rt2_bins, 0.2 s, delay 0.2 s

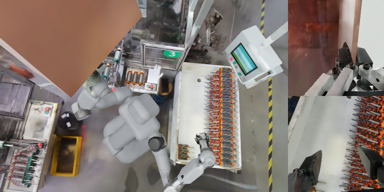R 336 -373 994, 43 36 -82, 88 -36 31, 58. L -121 333 1882, -4 50 86, -33 81 -49, 6. Camera -67 -144 2437, 14 20 -97, 82 -57 0

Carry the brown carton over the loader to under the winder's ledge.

0 128 128 128 128 128 128 84 128 128 128 129 128 128 255
